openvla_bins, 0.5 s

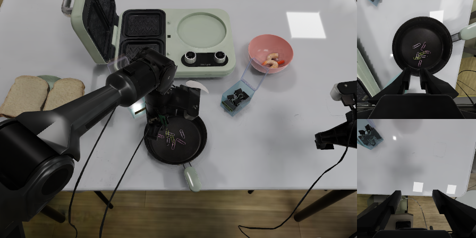R 346 44 587, 6 26 96, 99 -11 -3, 70. L -43 1 687, -1 42 91, -16 90 -42, 19. Camera 680, 0 -47 -88

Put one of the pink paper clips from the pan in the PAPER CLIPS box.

128 128 128 128 128 128 213 124 130 128 126 132 137 60
